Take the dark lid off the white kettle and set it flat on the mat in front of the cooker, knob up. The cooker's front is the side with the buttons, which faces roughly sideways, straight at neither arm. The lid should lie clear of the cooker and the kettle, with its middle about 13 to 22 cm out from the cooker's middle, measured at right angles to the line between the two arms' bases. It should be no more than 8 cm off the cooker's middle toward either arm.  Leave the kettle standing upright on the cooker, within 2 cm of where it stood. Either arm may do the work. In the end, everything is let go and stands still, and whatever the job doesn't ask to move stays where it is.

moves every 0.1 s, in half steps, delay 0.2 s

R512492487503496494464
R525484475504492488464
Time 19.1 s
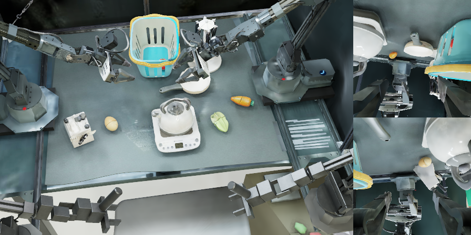C553 R499768497417553483515491401064 L463771504584553515475511596063

R529476465504492486476
R514468470505498495495
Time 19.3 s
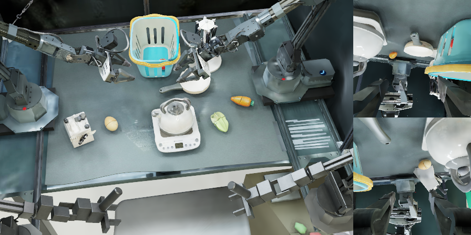C553 R502769496420557482516491402033 L463771504584553515475511596063

R514468472509502495500
R517466466510506497500
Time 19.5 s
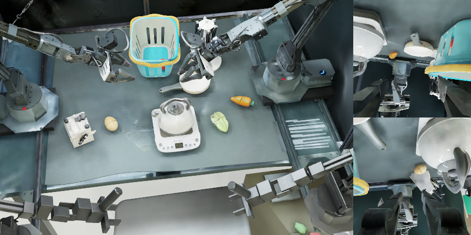C553 R504768493423561482515489402028 L463771504584553515476511596063

R520462456512510500500
R519462446511516506500
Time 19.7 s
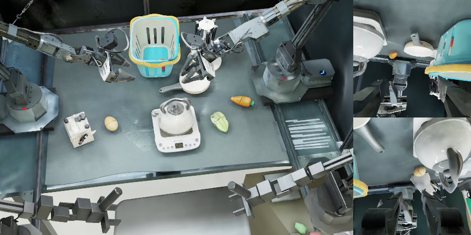C553 R506767491425564485511490401028 L463771504584553515476511596063

R520464442511520511500
R519472434510526519500
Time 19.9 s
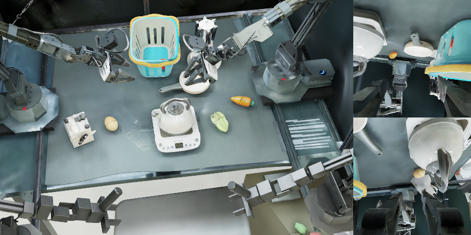C553 R508765487425565491505492400028 L463771504583553515476511596063

R516476427511530526500
R509482429512532528500
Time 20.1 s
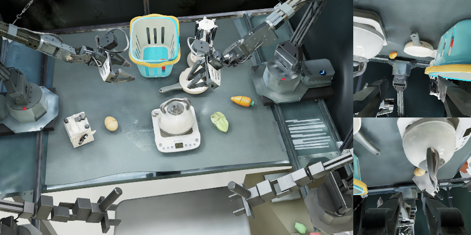C553 R511764482422563499496493400028 L463771504583553515476511596063

R505484434512534530500
R499490445512536528500
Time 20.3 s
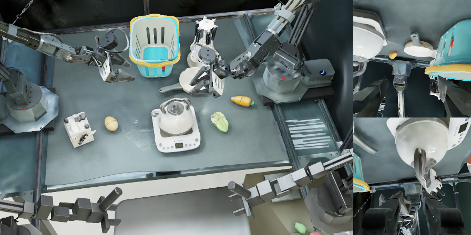C553 R512763475418557509487496401028 L463771504583553515476511596063

R496492451512538528500
R493494461511538526500
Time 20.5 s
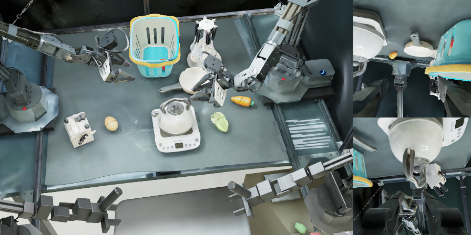C553 R513764470416551520476498403028 L463771504583553515476511596063

R490496466511540524500
R488498472511540522500
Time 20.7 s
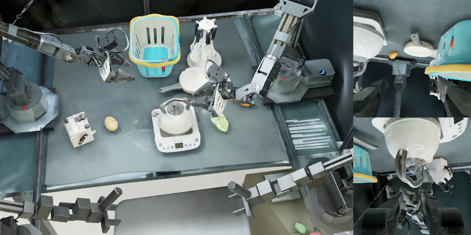C553 R512765467416544532465499406028 L463771504583553515476511596063

R489500478511542522500
R488500482512542520500
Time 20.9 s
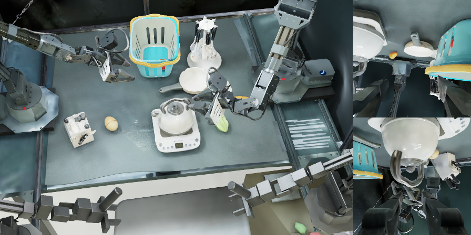C553 R511766464418538543454501411028 L463771504584553515476511596063

R488500486512542520500
R485500490510542517500
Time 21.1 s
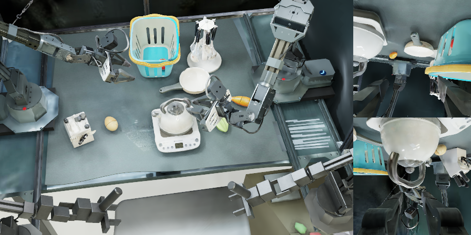C553 R510767463423532555443501418028 L463771504583553515476511596063

R482498496510544517500
R481498504508546513500
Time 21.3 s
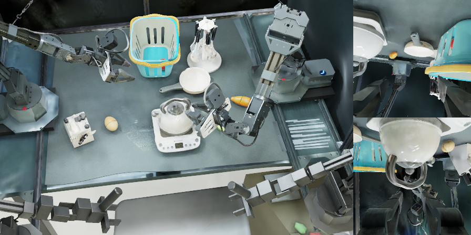C553 R509769461428526565434502425028 L463771504583553515476511596063

R479500509508546513500
R478498513509546511500
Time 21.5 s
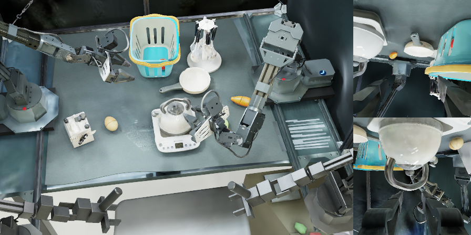C553 R508771461437521574424502435028 L463771504583553515476511596063

R478498513507546509500
R484490512503532506500
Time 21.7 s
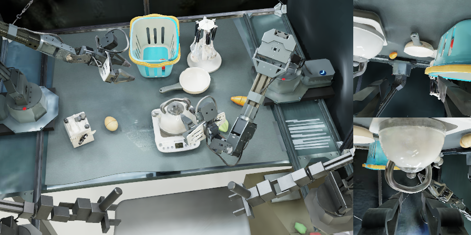C553 R506772462446517583416501445028 L463771504583553515476511596063

R486488512501526506500
R489488511501524504500
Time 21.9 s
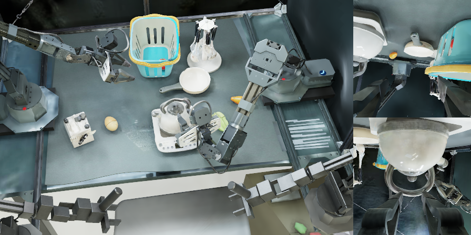C553 R504774463456515589410501456028 L463771504583553515476511596063

R489488509501524504500
R489486511499524504500
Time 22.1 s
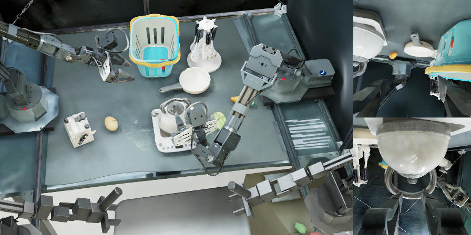C553 R503775463461514591408501461028 L463771504583553515476511596063

R488486513499524506500
R489486511499522504500
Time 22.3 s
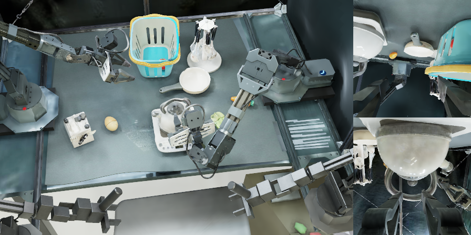C553 R502775464468513594406502467028 L463771504583553515476511596063

R493484509499518504500
R495480505497510504500
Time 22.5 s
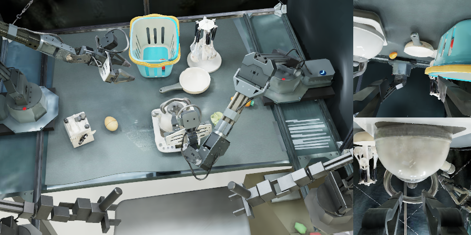C553 R501776465474513596404501473028 L463771504583553515476511596063

R498478502497504504500
R500476500
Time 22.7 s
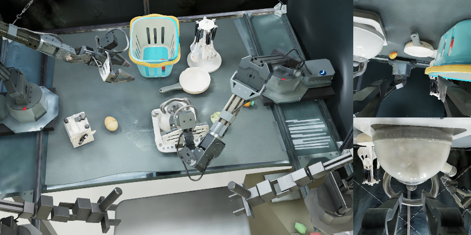C553 R501777466477513596403502477028 L463771504583553515476511596063

R500476500
R500476500
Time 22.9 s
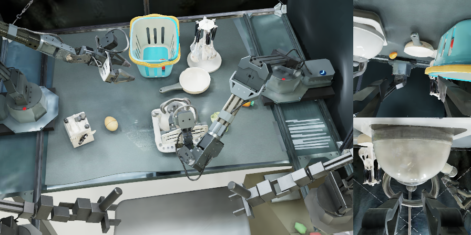C553 R501777466478513597403502477028 L463771504583553515476511596063

R498478502
R498480500
R498482500
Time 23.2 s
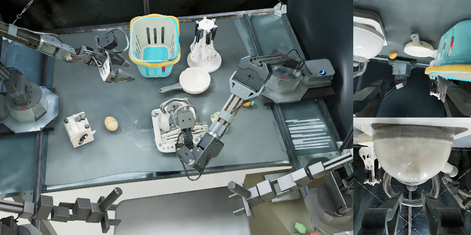C553 R501776466478513597403502477028 L463771504583553515475511596063

R500486500
R500492498
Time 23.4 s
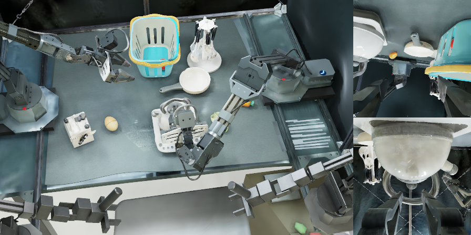C553 R501775466478513597403501477028 L463771504583553515475511596063

hold
hold
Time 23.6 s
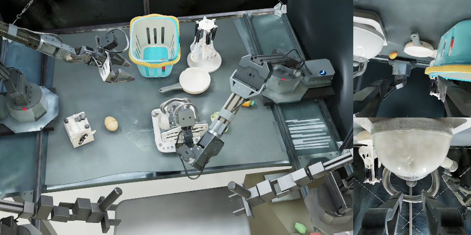C553 R501774466478513597403500477028 L463771504583553515475511596063

hold
R498506512500500502500
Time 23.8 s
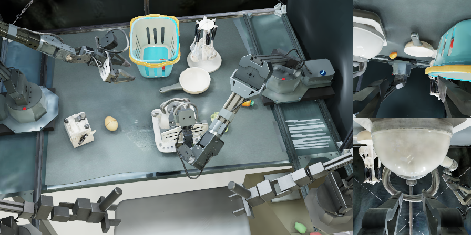C553 R501774466478513597403500477028 L463771504583553515475511596063

R497510522499500504500
R496514528499500504500
R497516526
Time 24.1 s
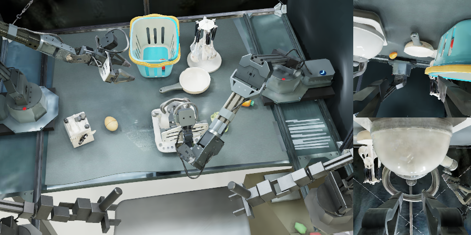C553 R500774467477513596403498477028 L463771504583553515475511596063

R497514522
R499512520
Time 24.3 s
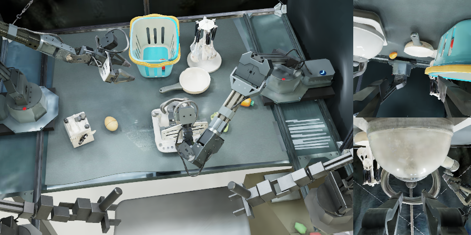C553 R500775469477514596403497477028 L463771504583553515475511596063

R499508520
R499510520
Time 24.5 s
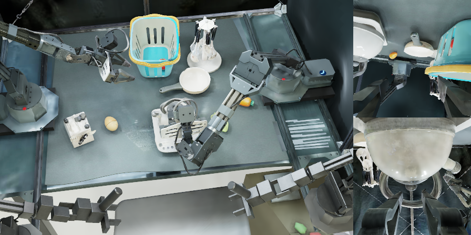C553 R500775470477514596403497477028 L463771504583553515475511596063

R498510516
R500510514
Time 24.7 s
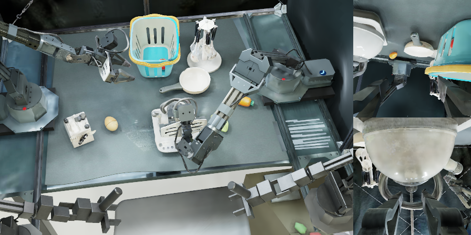C553 R499775471477514596403497477028 L463771504583553515475511596063

R501508510
R501506508
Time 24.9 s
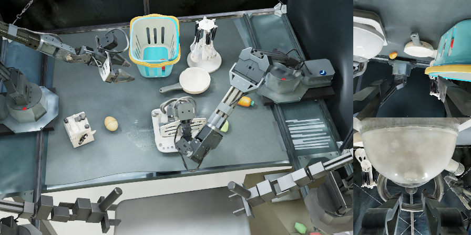C553 R499776472477514596403497477028 L463771504583553515475511596063

R501508504
R503508504
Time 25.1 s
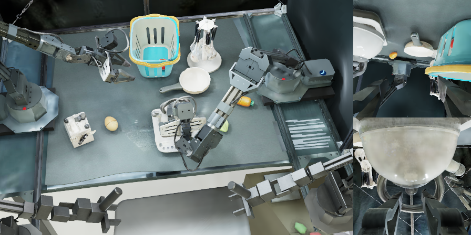C553 R499776473477514596403497477028 L463771504583553515475511596063

R503508504
R502504502
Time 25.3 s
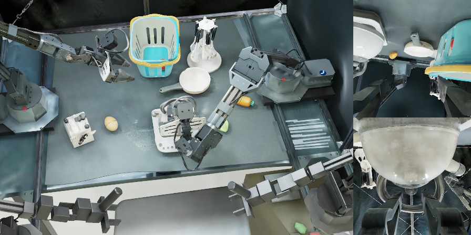C553 R499776473477514596403497477028 L463771504583553515475511596063

R500504502
hold
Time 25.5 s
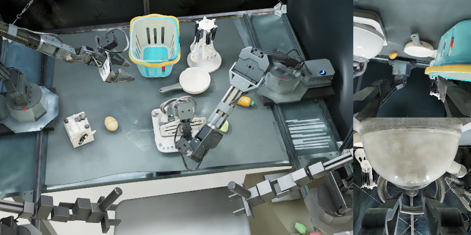C553 R499776473477514596403498477028 L463771504583553515475511596063

R502504502
hold
hold
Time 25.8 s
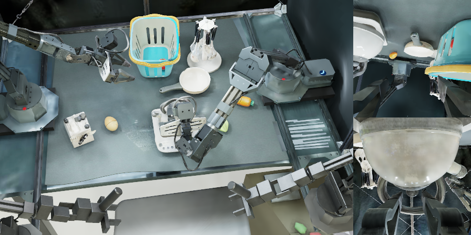C553 R499776473477514596403498477028 L463771504583553515475511596063

hold
hold
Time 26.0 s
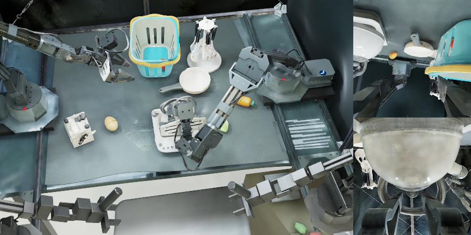C553 R499776473477513596403498477028 L463771504583553515475511596063

R500500498498500500472
R500500498500500500472
R500500500500500500482
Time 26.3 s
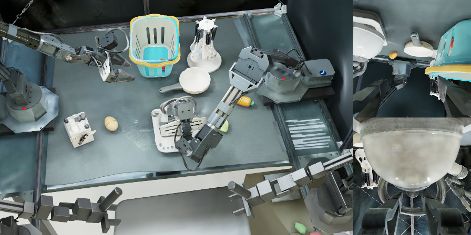C553 R499776473477514596403498477019 L463771504583553515475511596063

R500502500500500500482
R500500500500500500482
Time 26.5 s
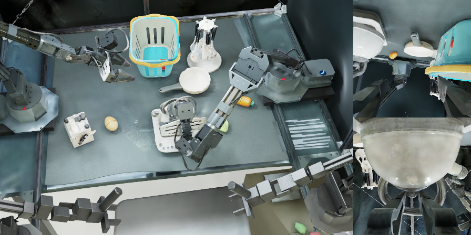C553 R499776473477514596403498477019 L463771504583553515475511596063

R500492498
R498484500
R501484496
R499484496
R502484488
R503482480
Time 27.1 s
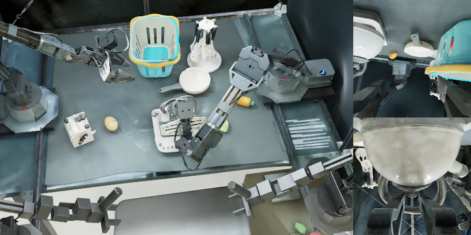C553 R500776473478514597403498478019 L463771504583553515475511596063

R504484468
R510490457
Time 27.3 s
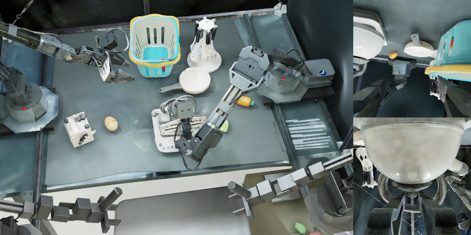C553 R500774473478514597402498478019 L463771504583553515475511596063

R510500457
R509506463
